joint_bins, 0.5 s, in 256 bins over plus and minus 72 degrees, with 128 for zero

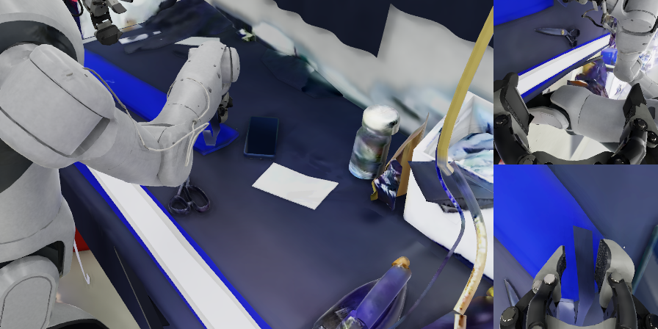R joints -44 -103 56 -56 -79 -23 63, 502 125 52, 27 45 -85, 86 -52 0, 34. L joints 75 -27 -88 -91 -33 5 -84, 371 305 255, 12 -84 -54, 3 -54 84, 106. Camera -190 -849 865, 50 60 -63, 77 -63 1

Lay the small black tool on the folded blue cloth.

146 119 113 164 135 118 107 0 126 136 137 128 120 124 134 223
